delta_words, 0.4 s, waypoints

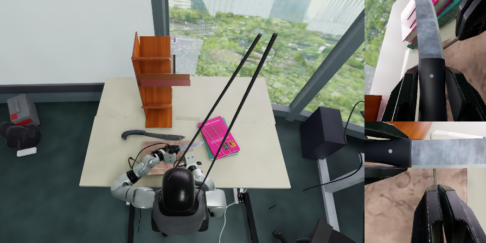R 40 1077 435, -26 40 88, 96 -1 29, 2. L -9 1060 460, 76 38 53, 10 74 -66, 27. Camera 1170, 2 86 51, 100 -2 0

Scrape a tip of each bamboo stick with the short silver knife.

R right 2 down 1 away 1 tipaway 0 close 2 L left 10 down 20 away 29 ccw 3 close 27
